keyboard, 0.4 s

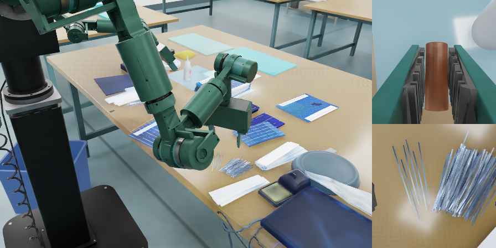R 126 580 865, 12 96 26, 91 0 -42, 80. L -63 624 1587, 50 82 28, 49 0 -87, 15. Camera 681, 0 52 86, 100 0 0

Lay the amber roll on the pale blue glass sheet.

R> a7 f14 w10 q3 x1 L> d8 f27 w19 x4
